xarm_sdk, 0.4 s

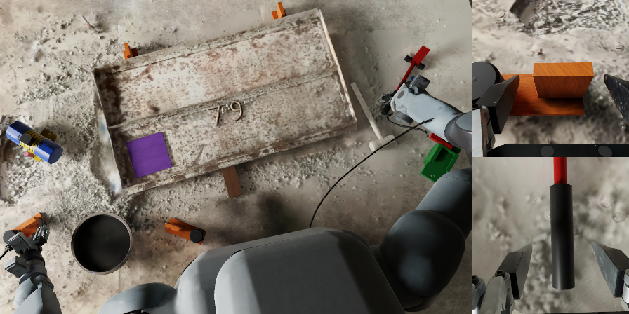R 426 -606 23, 24 -23 -94, -70 -71 0, 60. L 263 742 53, 74 29 -61, 37 -93 0, 79. Camera 140 43 1331, 16 -3 -99, -21 -98 0
right.set_servo_cartesian([425.6, -606.5, 23.4, -179.9, -19.6, -44.8])
right.set_gripper_position(503)
left.set_servo_cartesian([263.3, 741.6, 52.5, 179.6, -52.4, 22.2])
left.set_gripper_position(666)

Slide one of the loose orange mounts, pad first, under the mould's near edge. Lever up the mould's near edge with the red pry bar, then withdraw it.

right.set_servo_cartesian([429.2, -612.1, 14.7, -179.9, -19.8, -45.1])
right.set_gripper_position(506)
left.set_servo_cartesian([269.5, 743.6, 45.0, 179.4, -52.3, 22.3])
left.set_gripper_position(674)
